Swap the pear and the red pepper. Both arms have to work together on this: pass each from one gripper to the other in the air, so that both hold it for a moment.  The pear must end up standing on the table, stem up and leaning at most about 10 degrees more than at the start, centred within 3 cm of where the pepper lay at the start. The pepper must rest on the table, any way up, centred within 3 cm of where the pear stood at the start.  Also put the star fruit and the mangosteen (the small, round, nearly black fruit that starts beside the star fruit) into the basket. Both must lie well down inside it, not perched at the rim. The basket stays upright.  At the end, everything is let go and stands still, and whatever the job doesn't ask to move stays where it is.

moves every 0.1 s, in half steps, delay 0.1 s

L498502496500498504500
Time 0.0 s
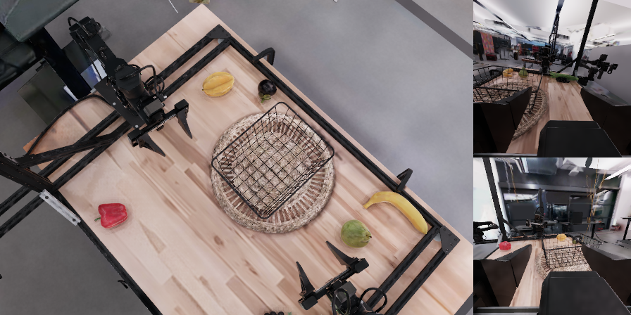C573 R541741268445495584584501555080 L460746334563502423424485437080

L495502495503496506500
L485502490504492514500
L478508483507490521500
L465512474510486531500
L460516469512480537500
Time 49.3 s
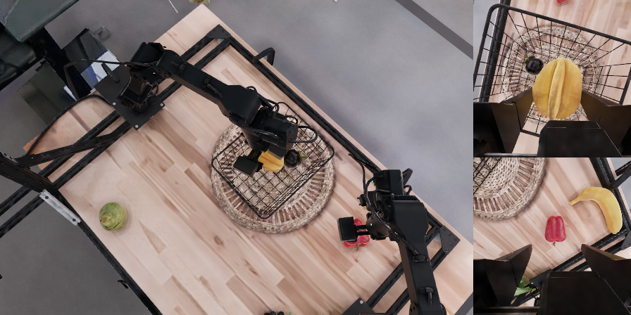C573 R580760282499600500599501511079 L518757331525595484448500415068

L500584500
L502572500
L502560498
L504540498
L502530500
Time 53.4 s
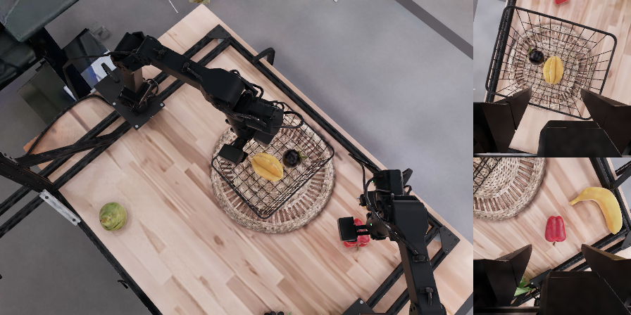C573 R580760282499600500599501511079 L509747335526595484447500415079

hold
hold
hold
hold
hold
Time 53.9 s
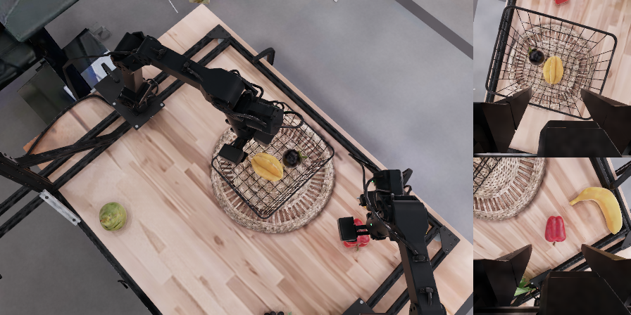C573 R580760282499600500599501511079 L509747336526595484447500415079

hold
hold
hold
hold
hold
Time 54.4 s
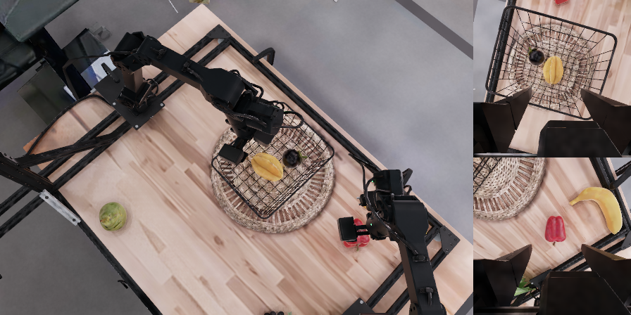C573 R580760282499600500599501511079 L509747336526595484447500415079

done
